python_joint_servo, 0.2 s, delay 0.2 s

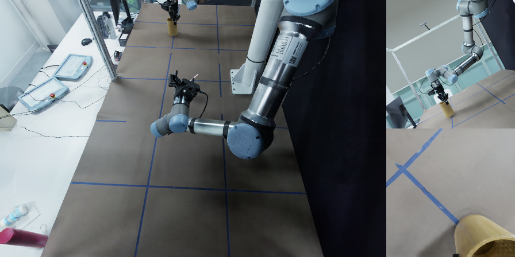R joints 68 -77 88 -80 130 -13, 582 -577 123, 0 0 -100, 69 -72 0, 7. L joints -58 -109 -71 -243 -127 -20, 436 341 344, -2 -100 0, -88 2 -47, 88. Camera 372 1118 1010, 2 -57 -82, -100 -3 1
right.servo_j([1.182, -1.342, 1.537, -1.397, 2.274, -0.232])
right.gripper.move(0.007)
left.servo_j([-1.015, -1.896, -1.240, -4.240, -2.208, -0.348])
left.gripper.move(0.088)

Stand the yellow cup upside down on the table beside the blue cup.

right.servo_j([1.162, -1.466, 1.812, -1.226, 2.298, -0.068])
right.gripper.move(0.000)
